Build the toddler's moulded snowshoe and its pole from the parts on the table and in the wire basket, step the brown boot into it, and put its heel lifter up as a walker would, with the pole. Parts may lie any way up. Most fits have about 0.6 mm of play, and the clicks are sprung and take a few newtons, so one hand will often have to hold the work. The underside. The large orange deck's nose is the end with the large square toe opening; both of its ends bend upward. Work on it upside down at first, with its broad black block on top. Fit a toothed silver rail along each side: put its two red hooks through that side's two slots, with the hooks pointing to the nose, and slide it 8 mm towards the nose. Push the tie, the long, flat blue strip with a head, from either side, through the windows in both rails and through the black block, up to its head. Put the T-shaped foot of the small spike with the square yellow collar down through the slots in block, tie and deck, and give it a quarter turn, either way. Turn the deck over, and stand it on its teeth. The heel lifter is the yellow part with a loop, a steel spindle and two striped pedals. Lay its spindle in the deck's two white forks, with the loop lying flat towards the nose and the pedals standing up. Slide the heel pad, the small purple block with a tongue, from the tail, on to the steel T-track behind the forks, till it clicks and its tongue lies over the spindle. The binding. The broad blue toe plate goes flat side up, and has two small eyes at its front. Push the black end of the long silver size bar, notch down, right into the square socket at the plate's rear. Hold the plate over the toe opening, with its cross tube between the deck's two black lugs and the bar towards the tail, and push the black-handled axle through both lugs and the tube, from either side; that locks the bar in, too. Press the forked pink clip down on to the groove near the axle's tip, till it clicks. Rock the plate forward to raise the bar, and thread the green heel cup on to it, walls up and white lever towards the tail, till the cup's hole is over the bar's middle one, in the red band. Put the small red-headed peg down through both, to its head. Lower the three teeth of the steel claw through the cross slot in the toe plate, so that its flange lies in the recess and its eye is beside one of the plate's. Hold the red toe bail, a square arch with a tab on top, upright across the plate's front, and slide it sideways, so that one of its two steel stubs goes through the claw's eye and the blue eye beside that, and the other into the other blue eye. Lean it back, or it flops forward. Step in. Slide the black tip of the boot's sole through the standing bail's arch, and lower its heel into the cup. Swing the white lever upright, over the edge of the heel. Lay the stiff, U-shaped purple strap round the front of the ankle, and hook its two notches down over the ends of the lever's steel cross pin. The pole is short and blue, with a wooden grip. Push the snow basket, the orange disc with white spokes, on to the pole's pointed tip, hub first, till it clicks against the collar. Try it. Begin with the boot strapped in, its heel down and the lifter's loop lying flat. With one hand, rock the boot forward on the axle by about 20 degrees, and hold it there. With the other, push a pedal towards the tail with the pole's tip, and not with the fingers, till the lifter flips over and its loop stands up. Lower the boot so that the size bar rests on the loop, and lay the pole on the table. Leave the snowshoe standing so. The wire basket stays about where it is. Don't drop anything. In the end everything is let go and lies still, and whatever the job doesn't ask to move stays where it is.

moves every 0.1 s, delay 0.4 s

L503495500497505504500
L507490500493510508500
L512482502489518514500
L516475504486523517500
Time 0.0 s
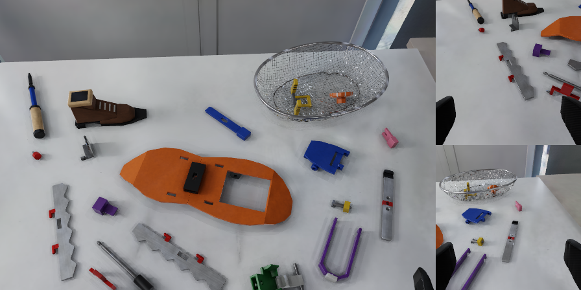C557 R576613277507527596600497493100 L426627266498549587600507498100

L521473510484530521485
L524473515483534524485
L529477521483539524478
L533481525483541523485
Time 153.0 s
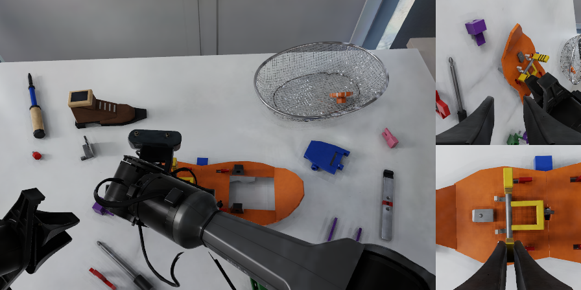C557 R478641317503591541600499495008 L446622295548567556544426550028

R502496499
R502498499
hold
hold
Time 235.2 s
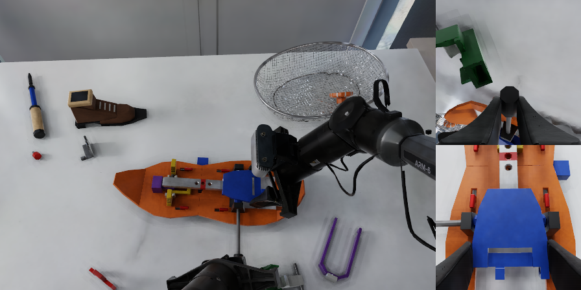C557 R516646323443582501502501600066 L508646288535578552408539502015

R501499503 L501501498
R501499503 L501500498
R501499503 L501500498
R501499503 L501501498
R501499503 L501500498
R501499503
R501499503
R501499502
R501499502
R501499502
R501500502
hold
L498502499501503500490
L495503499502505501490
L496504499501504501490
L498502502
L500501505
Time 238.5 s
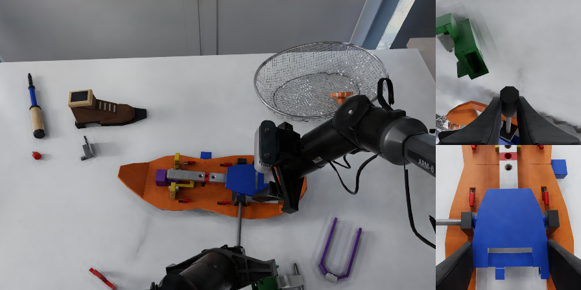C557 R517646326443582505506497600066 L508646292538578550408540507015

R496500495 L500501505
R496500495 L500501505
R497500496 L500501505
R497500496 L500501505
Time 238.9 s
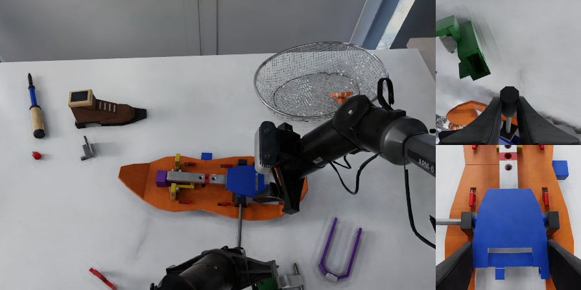C557 R517646325443582504504498600066 L508646291538578549409540507015

R497500496 L500501505
R497500496 L500501505
R497500496 L500501505
R497500496 L500501506
R497500496 L500501506
R497500496 L500501506
R497500496 L500501506
R497500496 L500501507
R497500496 L500501507
R497500496 L500501507
R497500496 L500501508
R497500496 L500501508
R497500496 L500501509
R497500496 L500500509
R497500496 L501500509
R497500496 L501501509
R497500496 L501500509
R497500496 L500500509
R497500496 L500500509502499500490
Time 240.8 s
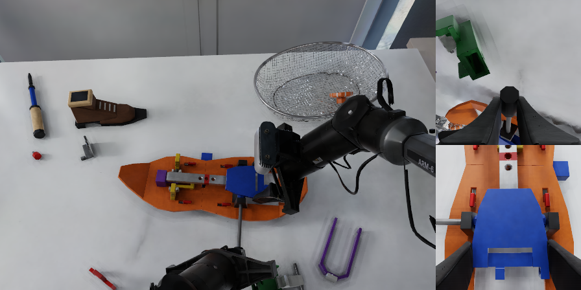C557 R517646325443582504504498600066 L508646291538578549408540507016

R496500496 L500500509
R496500495 L500500509
R496500495 L500500509
R496500495 L499500509
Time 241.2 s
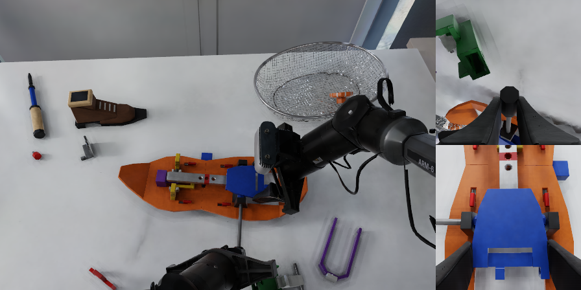C557 R517646325443582504504498600066 L508646291538578549408540507016

R496500495 L499500509
R496500495 L499501509
R496500495 L499500509
R496500495 L499500509
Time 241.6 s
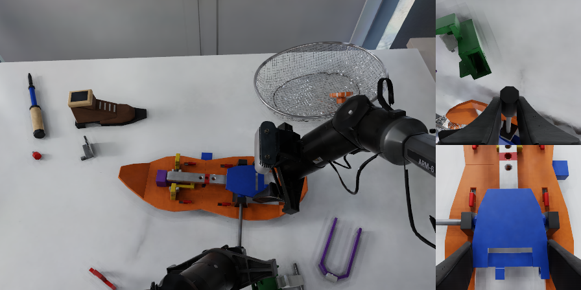C557 R517646325443582504505498600066 L508646292538578549409541506016

R496500495 L499500509
R496500495 L499501509
R496500495 L499500509
R496500495 L499500509
R496500495 L499500509
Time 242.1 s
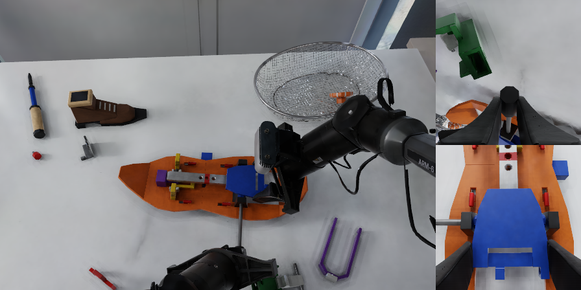C557 R517646325443582504505498600066 L508646292538578549409541506016

R496500495 L499500509
R496500495 L499500510
R496500495 L499500510
R496500495 L499500510
R496500495 L499500510
R496500495 L499500510503499501490
R496500495 L499500510503499501490
R496500495 L499500510503498501490
R496500495 L499500510503498501490
R496500495 L498500510503498501490
R496500495 L498500510503499501490
R496500494 L498500510503499502490
R496500494 L498500510503499502490
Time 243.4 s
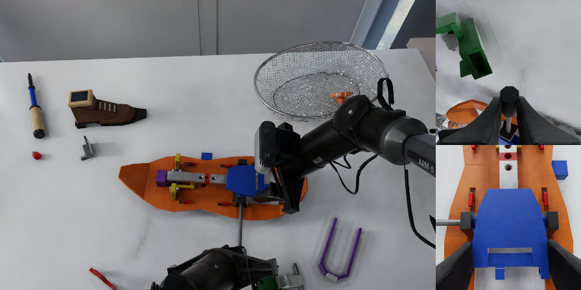C557 R517646326443582505505498600066 L508646292538578550409541506016

R496500494 L498500510503499502490
R496500494 L498500510503498501490
R496500494 L498500510503498501490
R496500494 L498499510502498501490
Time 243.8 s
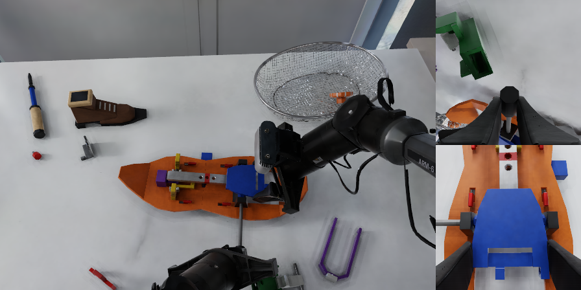C557 R517646326443582505505498600066 L508646292538578550409541506015

R496500494 L498500510502499502490
R496500494 L498500510503499502490
R496500494 L498499510503499501490
R496500494 L500500500500500500490
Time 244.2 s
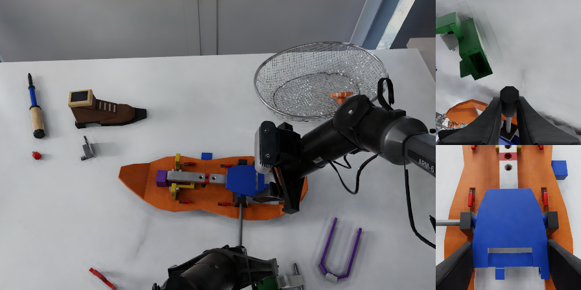C557 R517646326443582505505498600066 L508646292538578550409541506015

R496500494
R496500494
R496500495
R496500495
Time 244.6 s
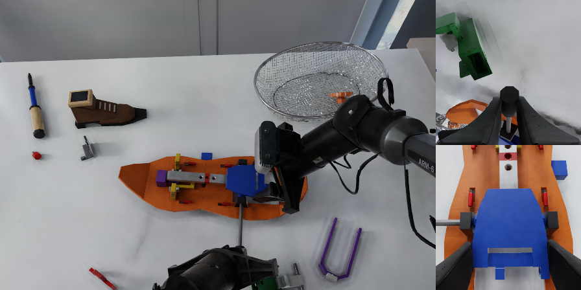C557 R517646326443582505505498600066 L508646292538578550409541506015

R496501495
R496500495
R496500495
R496500495
R496500495
R496500495
R496500495
R496500495 L500501499
R496500495 L499502496500500502490
R496500495 L500502496
R497500496 L500502494500501503490
R498500499 L500502492
L500502493
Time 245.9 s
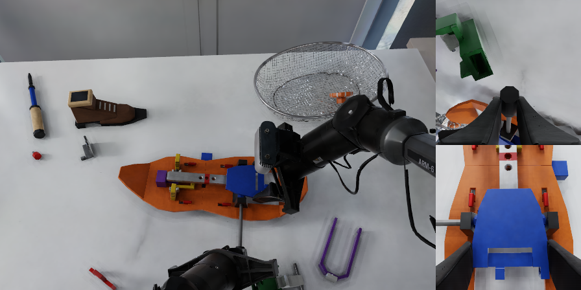C557 R517646325443582504504498600066 L508646292538578550409541506015

L501502495
R501500502 L502502496
R501500503 L502502496
R501500503 L502502497
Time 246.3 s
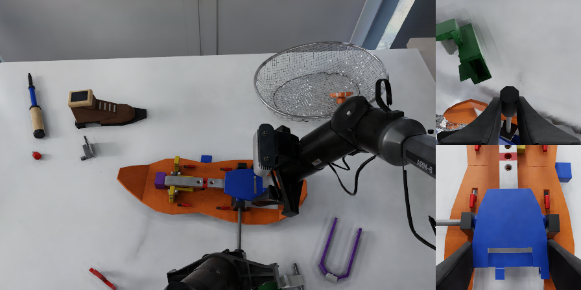C557 R516646323443582502503500600066 L508646290536578551408539505015

R501500502 L502502497
R501500502 L502502497
R501500502 L502502497
R501500502 L501502497
R501500502 L501501498
R501500502 L500501498
R501500502 L500501499
R501500502
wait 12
R502499501501503500490
R505499501501506500490
R504499501501505500490
R504499502501503499490
R502499502
R502499501
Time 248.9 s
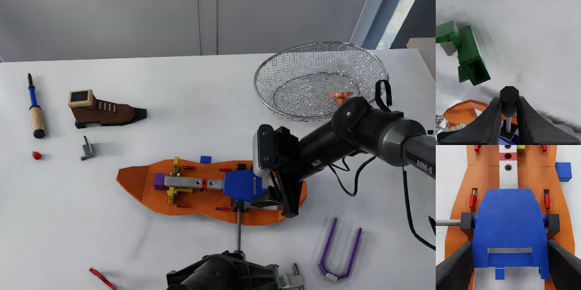C557 R516646323442582502504500600066 L508647290535578551408538505015

R502499502
R503499502
R503499502
R502499502
R502499501
R502499501
R501499501
hold
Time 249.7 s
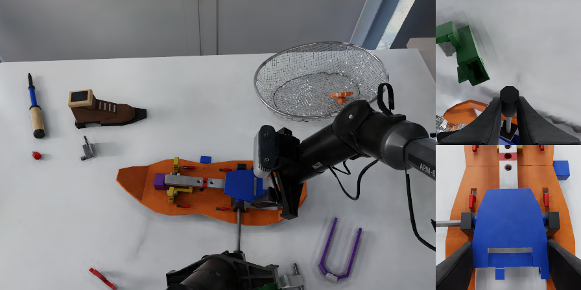C557 R517646323442582503506500600066 L508647290535578551408538506015

R501499501
hold
hold
hold
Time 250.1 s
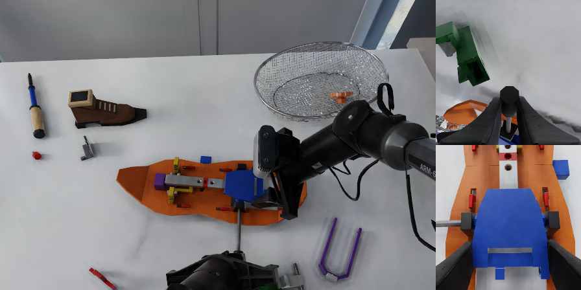C557 R517646323443582504506500600066 L508647290535578551408538506015

hold
L499501499502500501490
L497502499503501501490
L497502501
L498502505
L498501508
L498501507
L500501508
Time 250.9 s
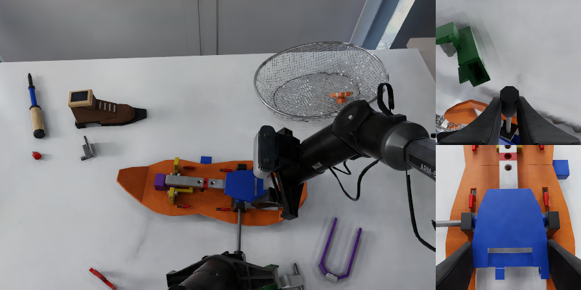C557 R517646323443582504506500600066 L508647290536578551408539506015

L500501511
L500501512
L500500513
R498500498 L500500514
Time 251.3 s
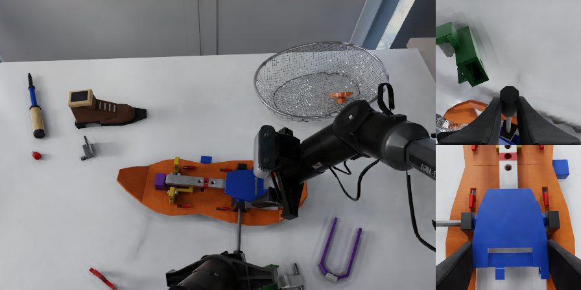C557 R517646323443582504507500600066 L508647290537578551408539507015

R497500496 L499500514
R496500495 L499501515
R496500495 L499501517
R496501494 L499500518502498501490
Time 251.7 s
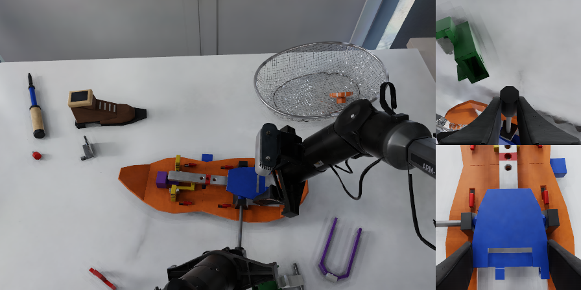C557 R518646324444582506508498600066 L508647292537578551408539508015

R495501493498498501490 L498500519502497501490
R494501492497497501490 L498500520502497501490
R493501491497497502490 L497500520502497501490
R492501489497497502490 L497500522502497500490
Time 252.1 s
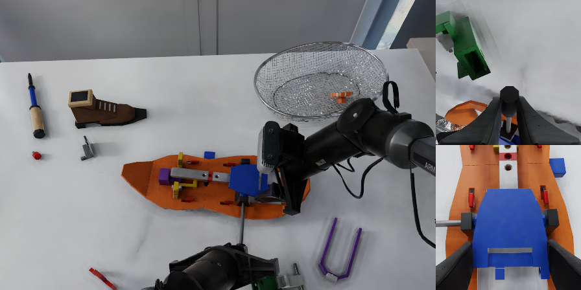C557 R519646326444582508510497599066 L509647293538578550408538510015

R491501488497496502490 L497500523502496500490
R490501487496496502490 L500500500500500500490
R489501486496495502490 L500500500
R488501485496495502490
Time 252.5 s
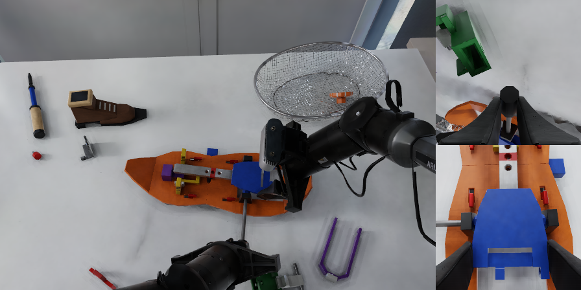C557 R520646327444583510511496599066 L510647295538578550408538511015

R489501486496496502490 L499500503
R489501487496496502490 L499500503
R489501487496496502490 L500500500501497500490
R489501486496496502490 L500499497501495501490
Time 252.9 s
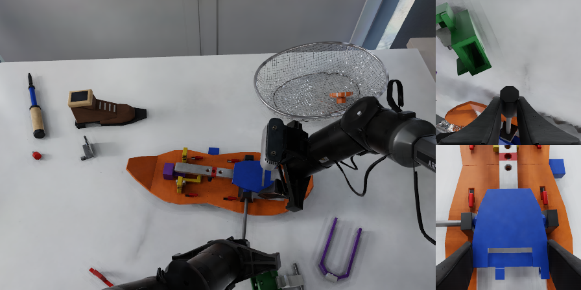C557 R520646328444583510512496599066 L510647295539578549408539511015

R489501487496496502490 L500499496501493501490
R490501489497497501490 L499497496501492501490
R491501491497498501490 L499497497501491501490
R493501493 L500496497502491500490
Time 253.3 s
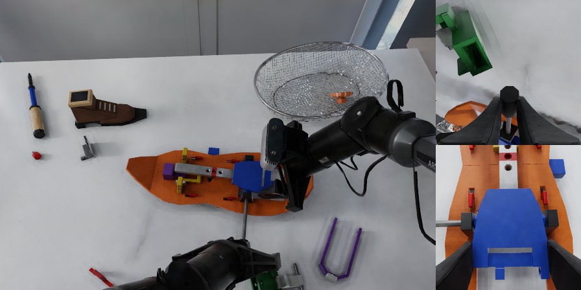C557 R520646327444583509511496599066 L510647295539578549408539511015

R495501495 L500496500502493500490
R497501498498502501490 L500496503501495500490
R499501500498503501490 L499496505501496500490
R499501500498504501490 L500496506502497500490
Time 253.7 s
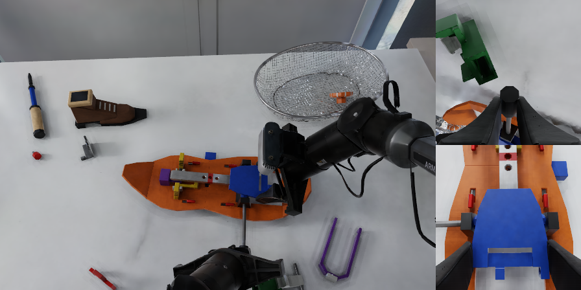C557 R519646325444582506506497600066 L510647292535579551407538505015

R499500500498503501490 L500496506502497499490
R499501500498503501490 L500496506502497499490
R499501500498503501490 L499496506501496499490
R499501500498503501490 L500497505501497499490
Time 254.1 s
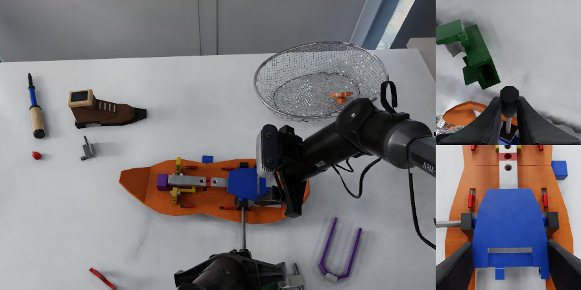C557 R518646324444582504504497600066 L510647291533579552407537503015

R500500501499503500490 L500497504
R500501501499503500490 L500497504
R500501501498503501490 L500497504
R500500500498503501490 L500497504
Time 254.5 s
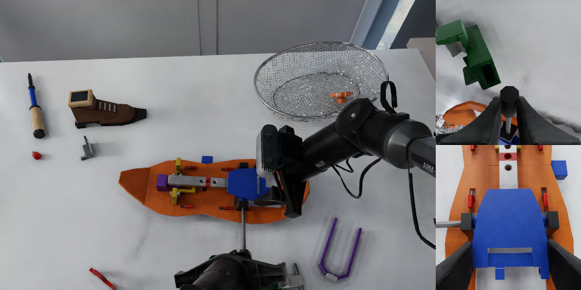C557 R518646324443582504504498600066 L510647291533579553407537502015

R500500501499503500490 L498497502501500499490
R500501500499503500490 L496497501
R500501500499503501490 L495498499501501499490
R500501500499503501490 L493498498501503499490
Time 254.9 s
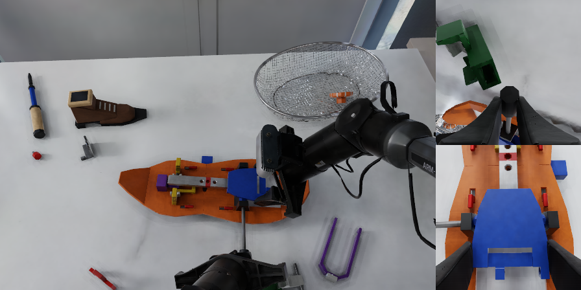C557 R518646324443582504504498600066 L510647291532578553407537502015

R500501501 L494498501
R500500501 L496498504
L497498507
L497498508
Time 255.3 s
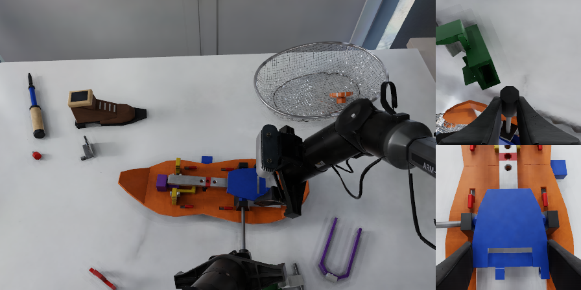C557 R518646324443582505505498600066 L510647290533578553407538503015

L498498510
L499498511
L499497513
R500500498 L500497514
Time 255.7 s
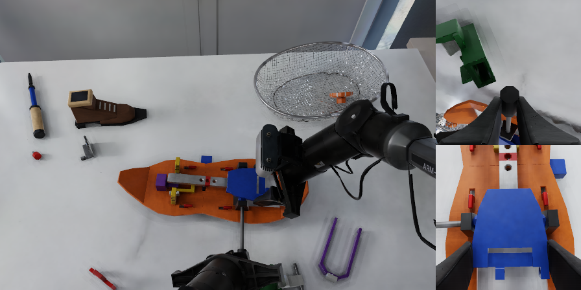C557 R518646324443582505507498600066 L509647291534578553408538504015

R499501496 L500497514
R498500495498498500490 L500497515
R497501494498497500490 L500497517
R496501493497497500490 L499497517
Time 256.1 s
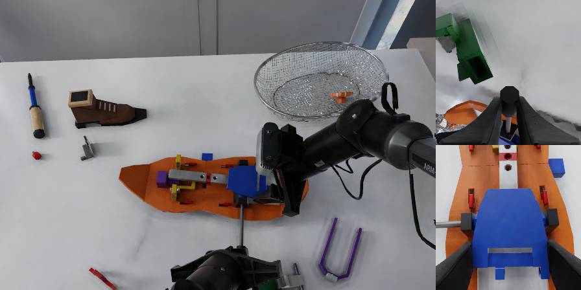C557 R518646325443582507509497600066 L509647292535578552407537506015

R495501491497496500490 L499497518500497498490
R494501489497496501490 L499497518500496498490
R493501488497495501490 L498497519500496498490
R492501487496495501490 L498497520500496498490
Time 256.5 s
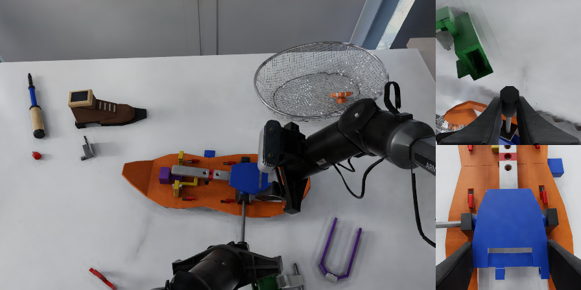C557 R519646327444582509511496599066 L510647294535578552407537508015

R491501486496495501490 L498496521500496498490
R490502484496494501490 L497496521500495498490
R489502483495494501490 L497496522499495498490
R488502481495493501490 L500500500500500500490
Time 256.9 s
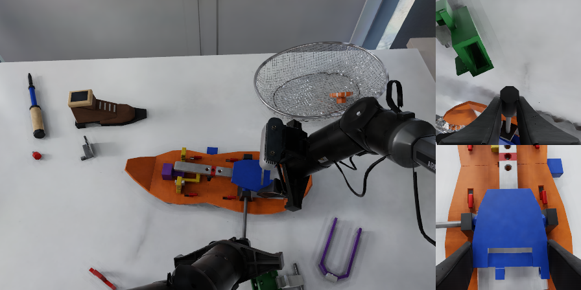C557 R520645328444582511512495599066 L510647296535578552407536509015

R488502480494493502490 L500500500
R487502480494493502490
R488502481494493502490 L499499503
R488502481494493501490 L499499503
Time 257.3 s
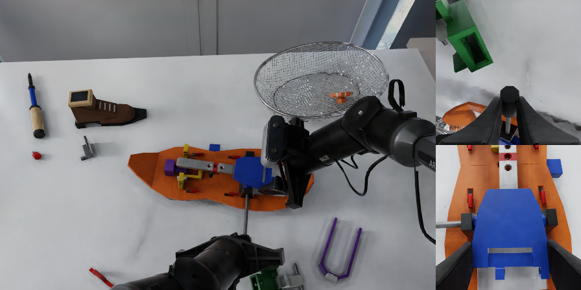C557 R521645330445582513513493599066 L511647297535578551407535510015

R488502481495494501490 L499499503
R488502481495494502490 L497498499499498499490
R488502481494494502490 L496498496499497498490
R488502481495493501490 L495497494500497498490
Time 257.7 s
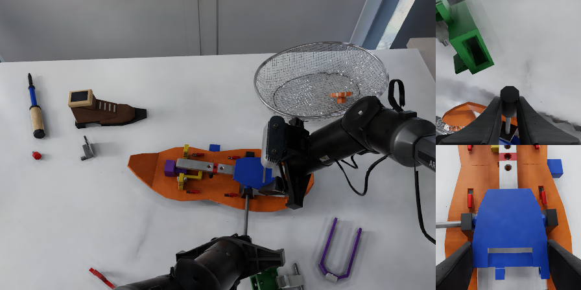C557 R521645329445582513513493599066 L511648297535578551407536509015

R488502483495494501490 L495497495500497498490
R490502485496495501490 L495497495500497498490
R492502487496496501490 L495496495499497498490
R493502488496496501490 L494496493499497498490
R494501489496497501490 L494496494500497498490
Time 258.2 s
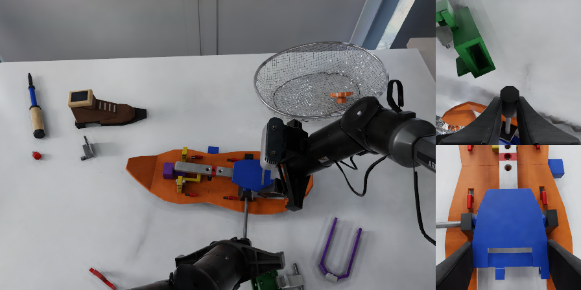C557 R520645328444582511511495599066 L510647295535578552407536508015

R495501491497497501490 L496496496500497498490
R497501493498498501490 L496496499
R498501495 L497496501
R499501495 L497496501
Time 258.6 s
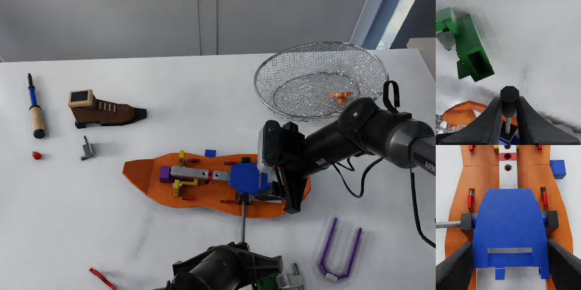C557 R519646326444582508509496600066 L510647293535578552408538506015

R498501495 L497496501
R498501495 L497496501
R499501495 L497496501
R498501495 L497496501
